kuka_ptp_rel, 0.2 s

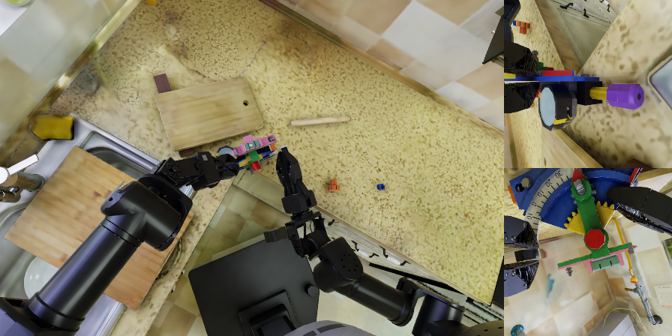R joints 13 -22 37 -114 56 38 -24, 461 -158 120, 100 -5 5, -6 -33 94, 15. L joints -73 37 -90 -88 -133 -24 36, 484 -28 83, 3 -70 -71, 100 3 1, 6. Camera 363 79 799, 13 -20 -97, -36 -92 14

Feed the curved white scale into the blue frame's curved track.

R: PTP_REL {A1 -0.74, A2 -1.27, A3 1.59, A4 -0.40, A5 4.77, A6 3.09, A7 2.59}
R: GRIP(0.0)
L: GRIP(0.0)
